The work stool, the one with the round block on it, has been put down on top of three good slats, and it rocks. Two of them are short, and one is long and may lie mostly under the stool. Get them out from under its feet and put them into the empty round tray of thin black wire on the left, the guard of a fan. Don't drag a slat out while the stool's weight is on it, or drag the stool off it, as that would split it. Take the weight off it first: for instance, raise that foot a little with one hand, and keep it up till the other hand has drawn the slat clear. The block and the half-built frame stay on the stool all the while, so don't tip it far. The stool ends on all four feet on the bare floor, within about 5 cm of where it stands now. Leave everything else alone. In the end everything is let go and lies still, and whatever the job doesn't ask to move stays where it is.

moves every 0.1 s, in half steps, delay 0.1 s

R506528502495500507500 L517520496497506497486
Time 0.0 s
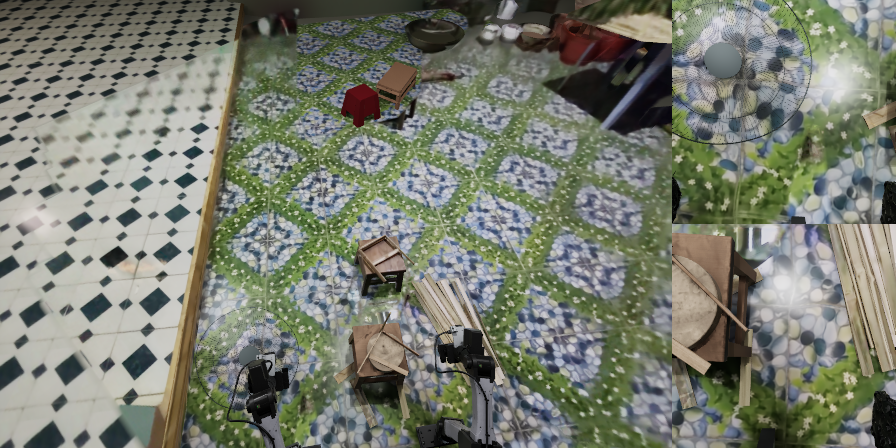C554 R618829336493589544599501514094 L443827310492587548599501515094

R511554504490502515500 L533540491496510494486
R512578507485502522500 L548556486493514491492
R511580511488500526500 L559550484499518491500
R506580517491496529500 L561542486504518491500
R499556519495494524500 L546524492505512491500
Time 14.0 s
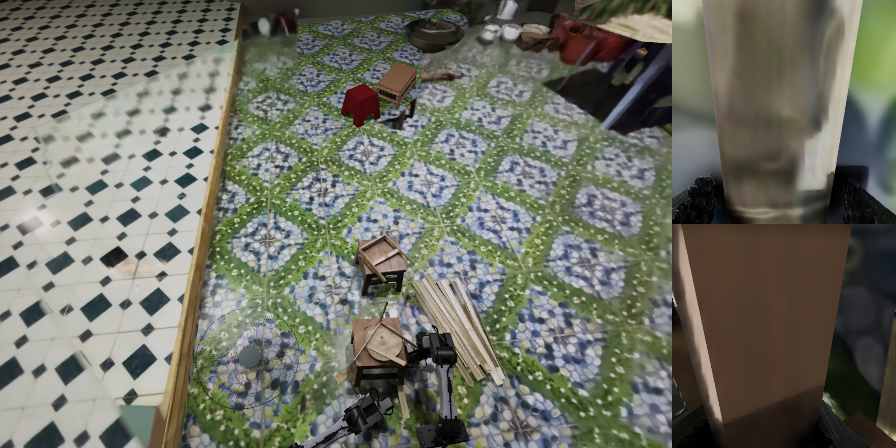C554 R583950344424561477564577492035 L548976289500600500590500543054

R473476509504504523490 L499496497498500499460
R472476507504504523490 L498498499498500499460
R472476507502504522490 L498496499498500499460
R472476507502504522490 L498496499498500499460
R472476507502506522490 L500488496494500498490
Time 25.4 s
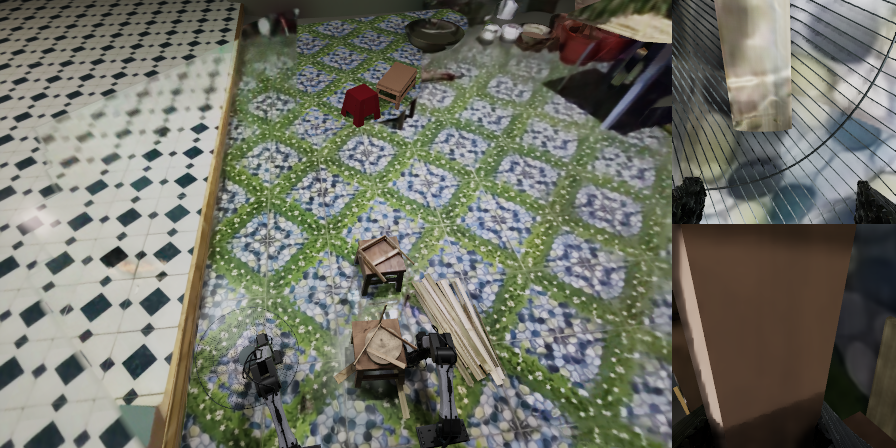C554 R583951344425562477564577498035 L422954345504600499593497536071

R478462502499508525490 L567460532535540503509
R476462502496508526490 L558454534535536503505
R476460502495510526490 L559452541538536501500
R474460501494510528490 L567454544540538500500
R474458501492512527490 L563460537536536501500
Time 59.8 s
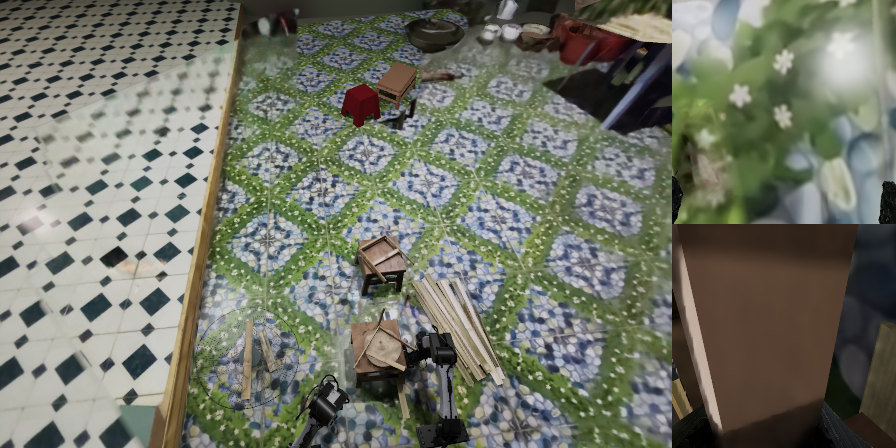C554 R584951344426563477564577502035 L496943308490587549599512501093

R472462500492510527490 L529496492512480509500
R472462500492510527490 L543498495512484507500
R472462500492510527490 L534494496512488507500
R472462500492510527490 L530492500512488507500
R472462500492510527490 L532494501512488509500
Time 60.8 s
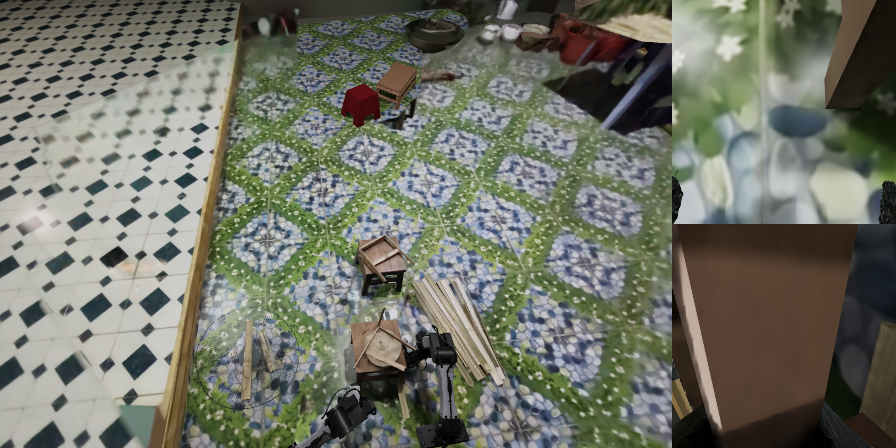C554 R584951345426563477564577502035 L523945307493584554600506503093

R472462500492510527490 L536494507512496507500
R472462500492510527490 L538494508512498507500
R472462500492510527490 L537496510514498509500
R472462500492510527490 L553498513514500507500
R472462500492510527490 L538494512514500507500
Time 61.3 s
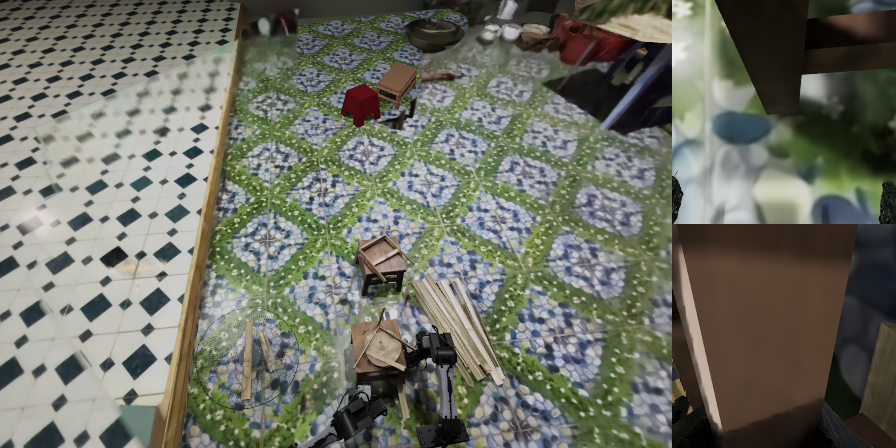C554 R584951345426563477564577502035 L538947309497583556600504500093

R472462500492512527490 L538492512514500507500
R472462500492510527490 L539496515514500507500
R472462500492510527490 L556500517515500506500
R472462500493510525490 L538496512515500506500
R472462500493510525490 L541494511514500507500
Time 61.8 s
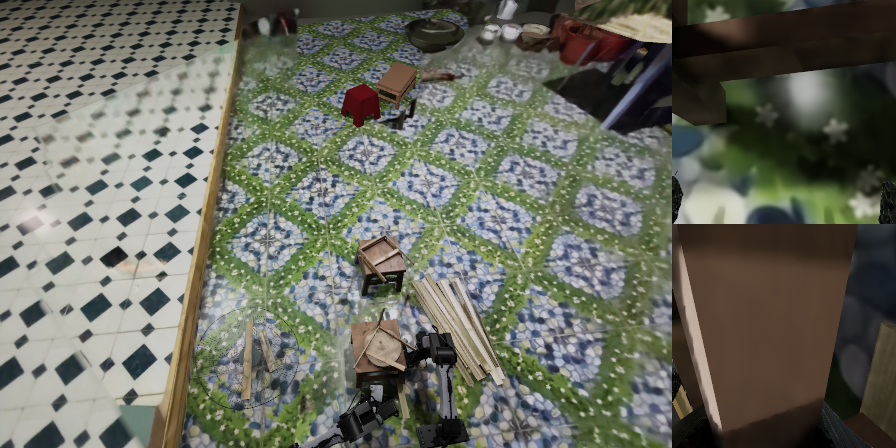C554 R584951345426563477564577502035 L555949311503581559600500494093

R472462500492512527490 L542496514514500507500
R474462501492512527490 L559498518515502506500
R474462501492510527490 L542494514515502506500
R472462500492510527490 L540494513514502507500
R472462500492510527490 L544496514514504507500
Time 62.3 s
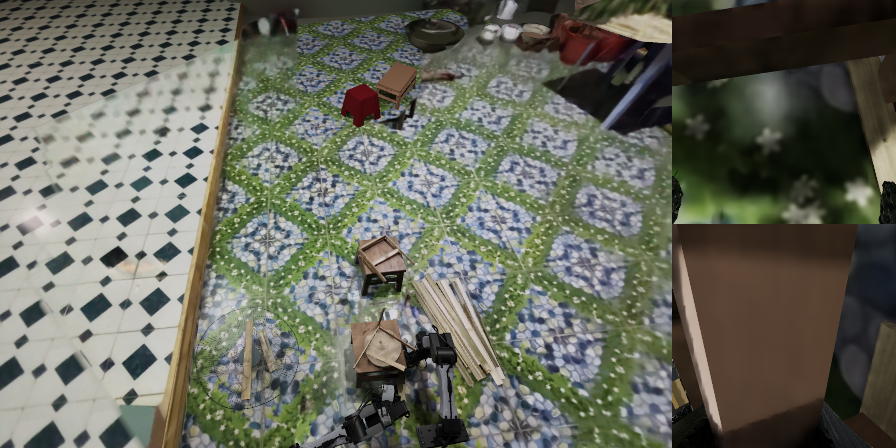C554 R584951345426563477564577502035 L567950312507579560600498491093

R472462500493510525490 L560500516516504508500
R472462500493510525490 L542496514515504510500
R472462500492510527490 L543502512515504510500
R474462501492510527490 L540508513515504512500
R474462501493510525490 L548512516515504510500
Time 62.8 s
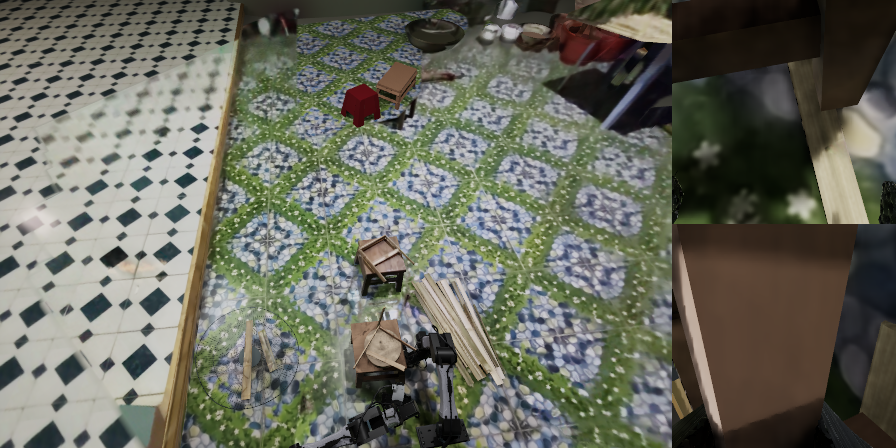C554 R584951345426563477564577502035 L581952313512577562599495487093

R472462500493510525490 L534508513514504509500
R472462500492510527490 L510514508513502511500
R474462501492510527490 L495520509512500513500
R472462500493510525490 L488526508510498512500
R472462500493510525490 L486524508510498512500
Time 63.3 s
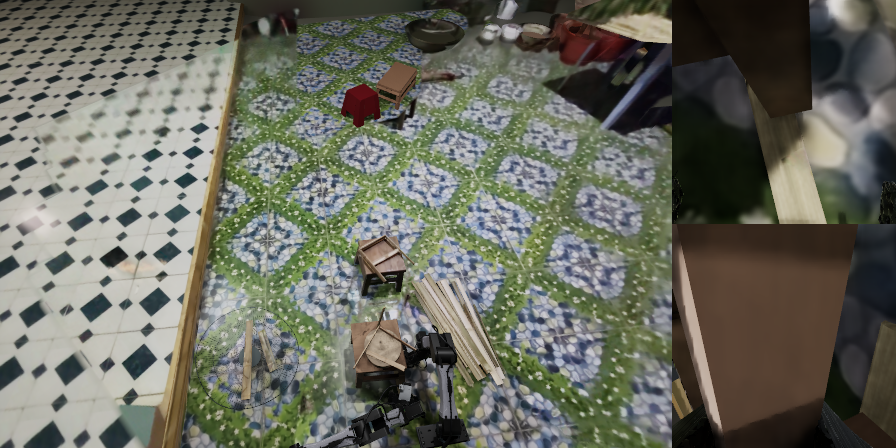C554 R584951345426563477564577502035 L589958314514576563598495483093

R472462500492510527490 L486514508511496511500
R474462501493510525490 L490506509512496509500
R474462501493510525490 L492502510512496507500
R474462501493510525490 L492504510512496507500
R474462501493510525490 L492506510512496507500
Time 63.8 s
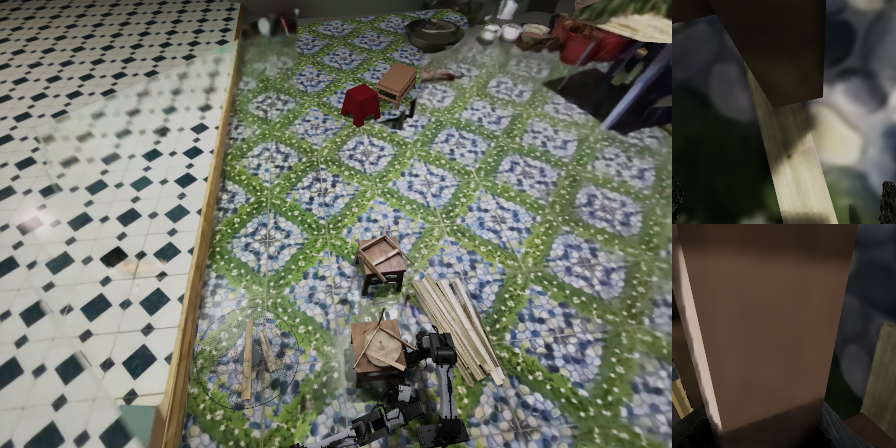C554 R584951344425563477564577502035 L589963314513577562598497483093

R474464501493510525490 L490502509512496507500
R473464503495510526490 L488496508512496507500
R473464503495510526490 L490488509512496507500
R475464504495508526490 L492486510512496507500
R475464504495508524490 L492486510512496507500
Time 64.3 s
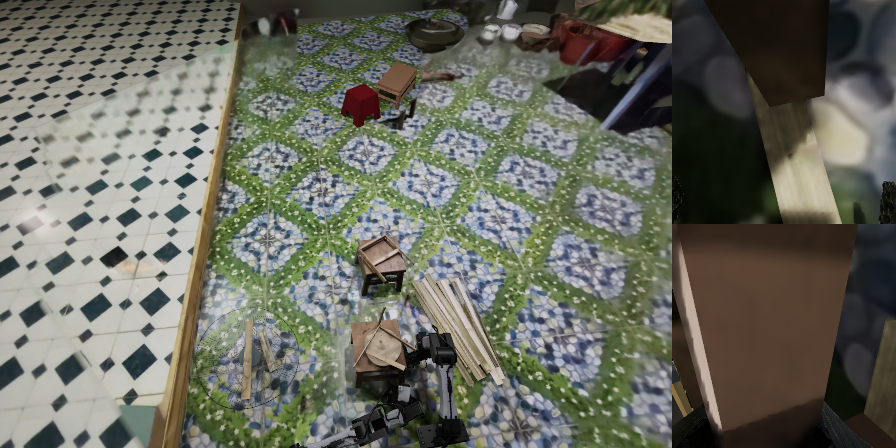C554 R583951344425562477564577500035 L589965314513577562598497483093

R475464504495508524490 L490486509512496507500
R475464504495508524490 L489490507511498506500
R475464504495508524490 L492492505509498505500
R475464504495508524490 L492496505505498504500
R475464504495508524490 L492498504
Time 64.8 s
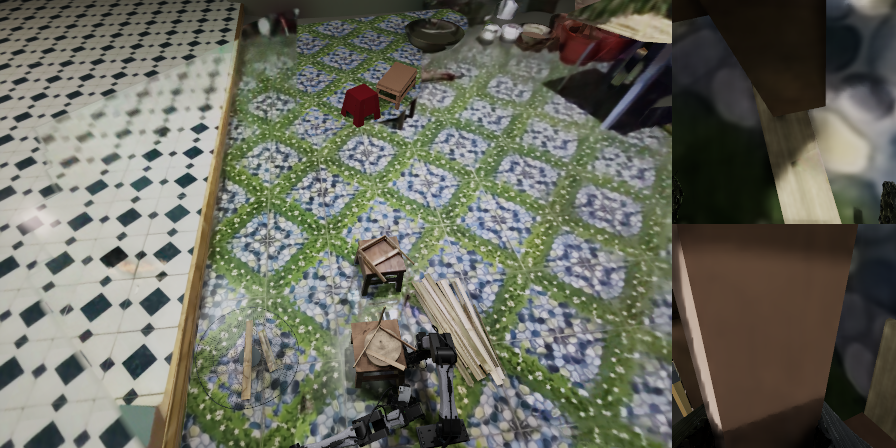C554 R583951344425562477564577500035 L588964315511574566599500484093

R475464504495508524490 L496500500
R475464504495508524490
R475464504495508524490
R475464504495508524490
R475464504495508524490 L498510499
R475464504495508524490 L500520500
R475464504495508524490 L500534500
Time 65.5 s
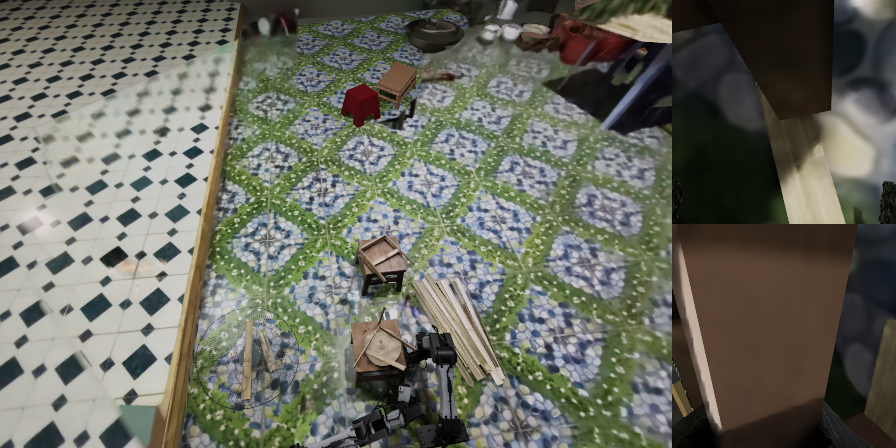C554 R583951344425562477564577500035 L588964315510574567599501485093

R475464504495508524490 L502544501501500498500
R475464504495508524490 L502544501
R475464504495508524490 L506534502
R475464504493508523490 L511516504
R475464504493508523490 L515508506502500494500
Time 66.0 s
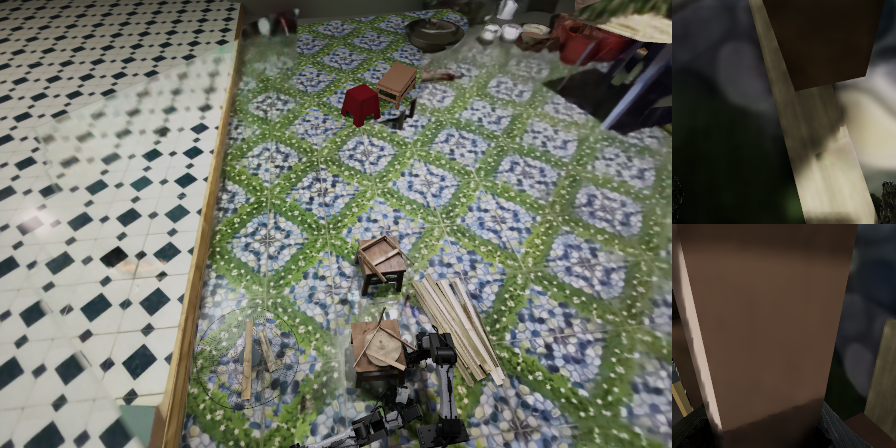C554 R583951344425562477564577500035 L585972315508574566599503484093

R475464504495508524490 L515506506502500494500
R475464504493508523490 L513506505502500494500
R475466504493508523490 L507510503
R475466504493508523490 L507510503
R475464504493510523490 L509510504
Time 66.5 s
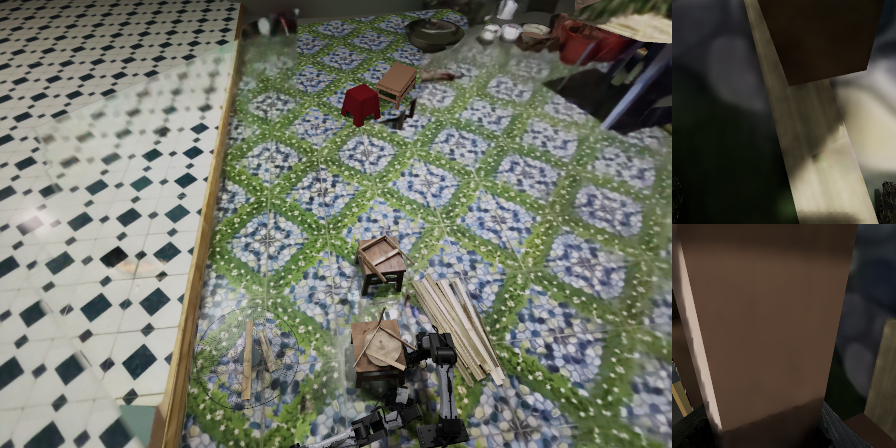C554 R583951344425562477564577500035 L586974315509574567599502484093

R475466504493510523490 L509510504
R476466502493508523490 L507514503
R476466502493508523490 L506516500
R476466502493510523490 L501516498
R476466502493510523490 L497516497
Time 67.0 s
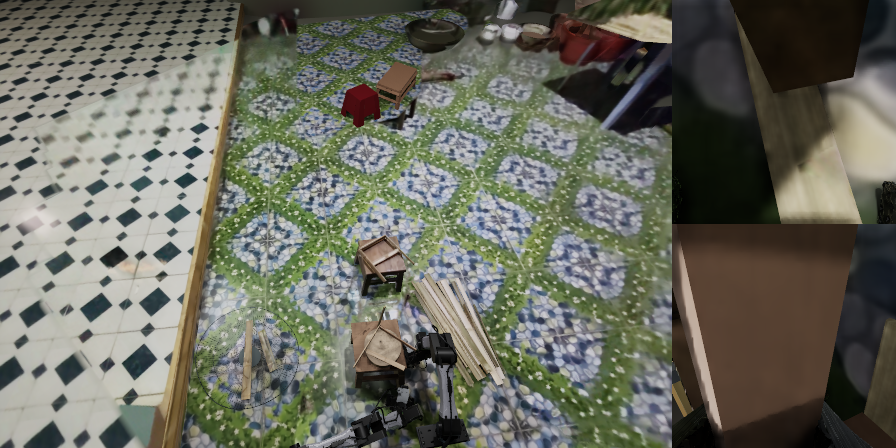C554 R583951344425562477564577500035 L588975316510573568599500485093

R476466502493508523490 L495516496
R476466502493508523490 L495516496
R476466502493510523490 L495516496
R476466502493510523490 L495516496
R476466502493510525490 L493514495
R476466502493508525490 L494514493
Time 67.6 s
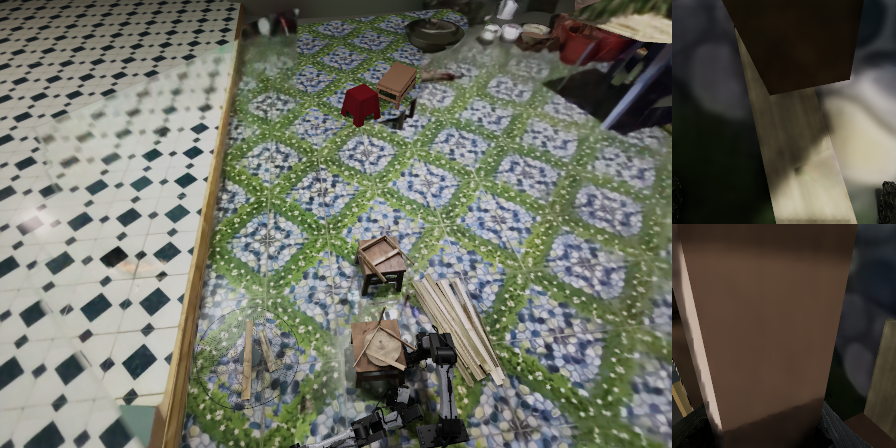C554 R583951344425562477564577500035 L588975316511572569599500485093

R476466502493510525490 L494514493
R476466502493510525490 L493514495
R476466502493510525490 L494514493
R476466502493510525490 L485506494496500500481
R476466502493510525490 L475500493496496500481
R476466502493510525490 L467500490495496502471
R476466502493508525490 L471498487493496502481
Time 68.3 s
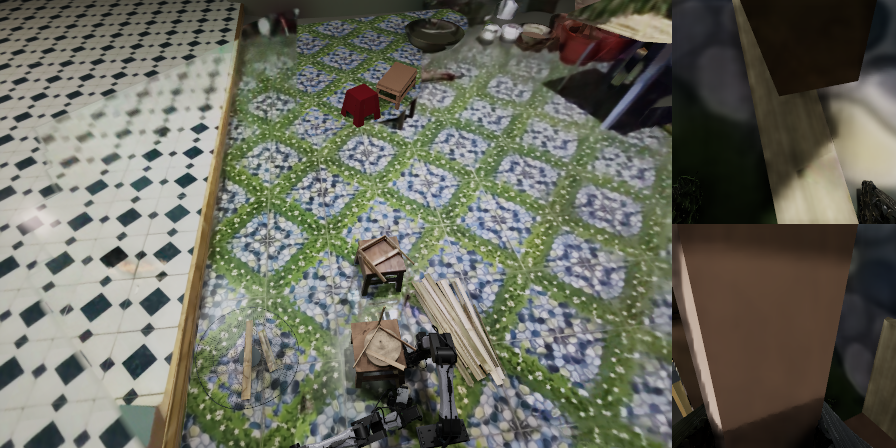C554 R583951344425562477564577500035 L587975316510570570599500485071

R474466501493508525490 L479500488491496501478
R474466501493508525490 L485500490491496501487
R474468501495510526490 L491500490491498501493
R474468501495510526490 L491500490489498500500
R474468501495510526490 L493500491491498501500
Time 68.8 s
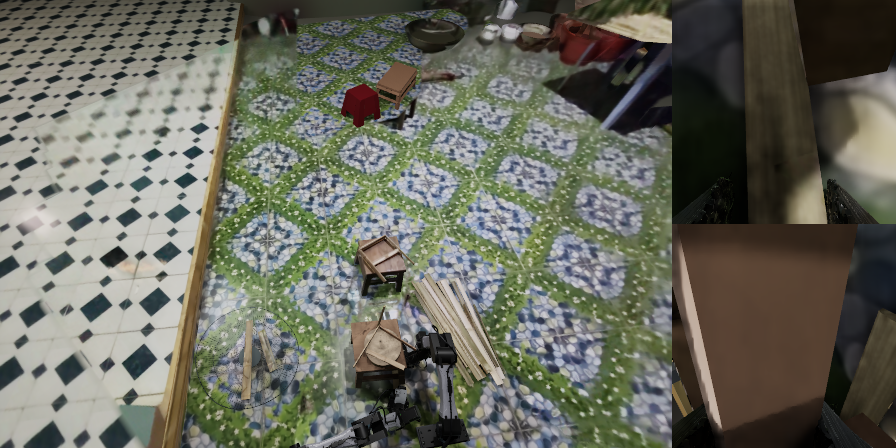C554 R583951344425562477564577500035 L585975316509570571599500487045

R474468501495508526490 L492500488491500501500
R474468501495508526490 L493500489491500501460
R474468501495508526490 L495498492493500502460
R474468501495508526490 L498498495494500500466
R474468501495510526490 L500498494494500500466
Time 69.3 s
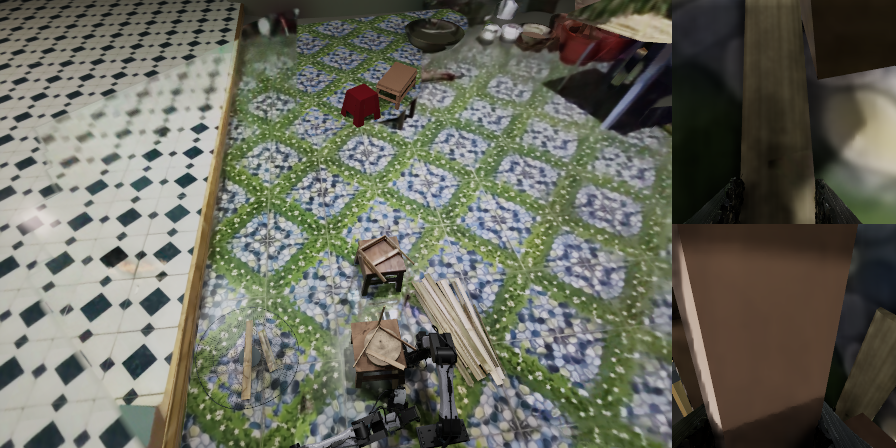C554 R583951344425562477564577500035 L584975315509571570599500487034

R474466501495510526490 L500498494494500500466
R474466501495510526490 L497490490
R474466501495510526490 L492482486
R474466501493510525490 L484474481
R474466501493510525490 L483466483
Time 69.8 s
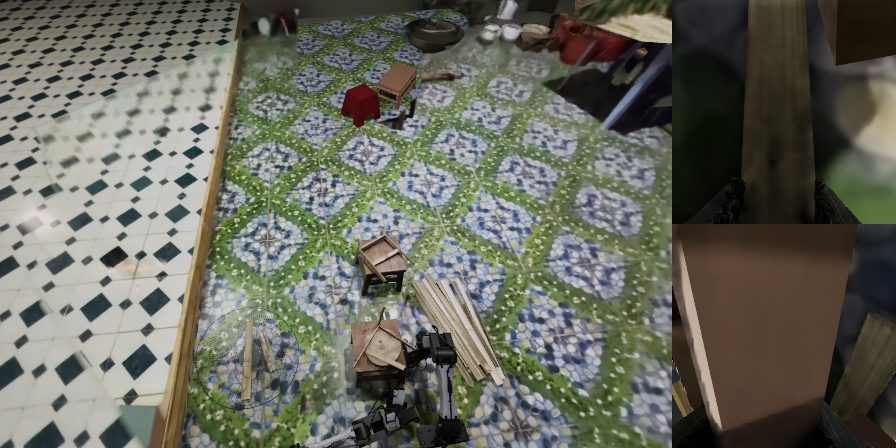C554 R583951344425562477564577500035 L581975313508573568599501488034

R474466501495510526490 L474464478
R474466501493510525490 L472464472505500491490
R474466501495510526490 L470462467509500488490
R472466500495510526490 L474460467509500486490
R474466501495510526490 L475456465511500483490
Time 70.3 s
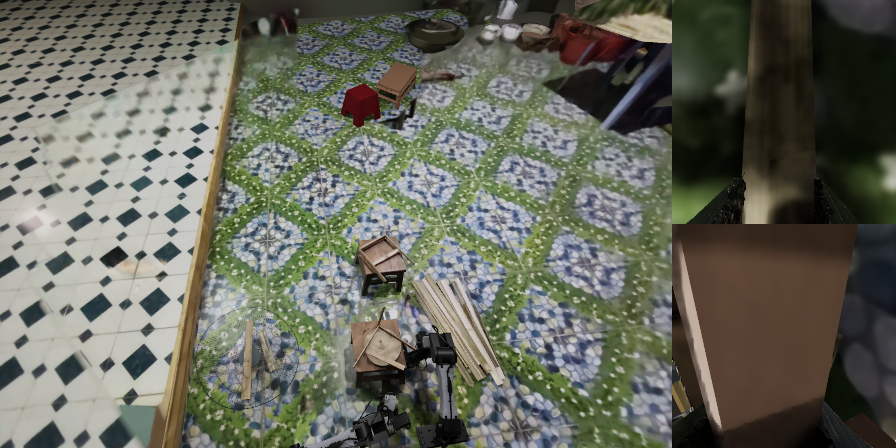C554 R583951344425562477564577501035 L567975305503577564599507487033

R474466501495510526490 L477452466511500483490
R474466501495510526490 L503452482513500482490
R472466500495508526490 L513448483515502478490
R472466500493508525490 L514444480514502475490
R474466501493510525490 L515440482514502475490
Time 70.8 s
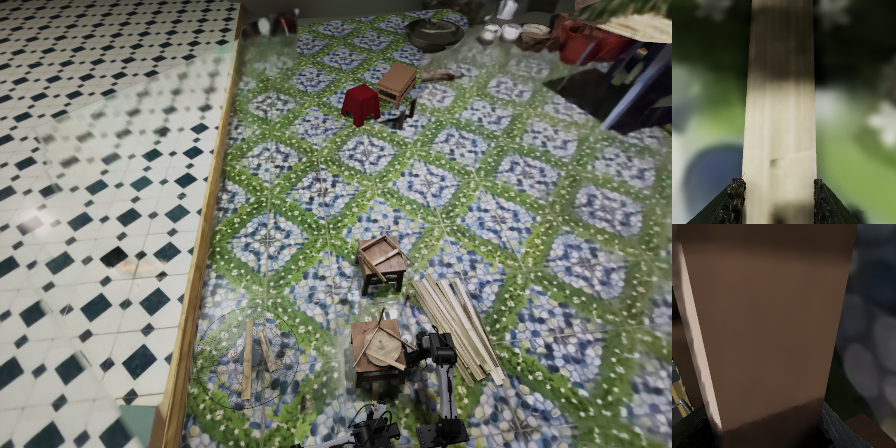C554 R583951344425562477564577501035 L553975295502578563598510485033

R474466501493510525490 L522436481514502473490
R474466501493510525490 L536434484516502470490
R474466501493510525490 L538432484516502468490
R474466501493510525490 L555436497519502467490
R474466501493510525490 L561438504519500467490
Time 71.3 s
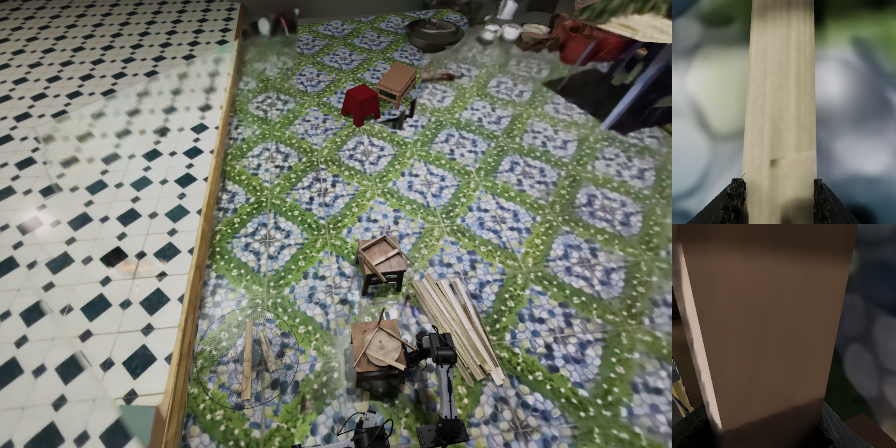C554 R583951344425562477564577501035 L540973285500579561597514481033

R474466501493510525490 L563438509519500467490
R474466501493510525490 L559438507518500468490
R474466501493510525490 L563438509518500468490
R474466501493510525490 L562442511518498470490
R474466501493510525490 L563444513518498470490
